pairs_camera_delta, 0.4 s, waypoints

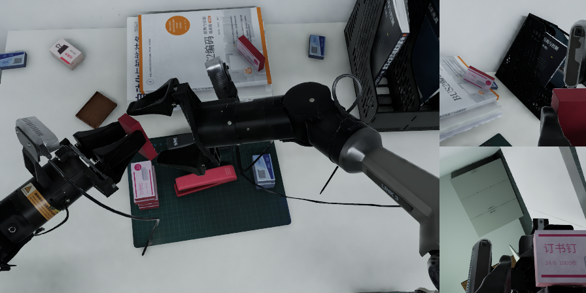R -95 -18 641, -95 11 30, 29 68 67, 94. L -129 -18 637, 71 -62 33, 64 38 -67, 36. Camera 854, 0 -38 -93

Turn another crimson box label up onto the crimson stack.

R: position x=-12 y=+0 z=+8 rotation rx=+0.6 ry=+0.5 rz=+0.3 grip=+1 | L: grip=-6
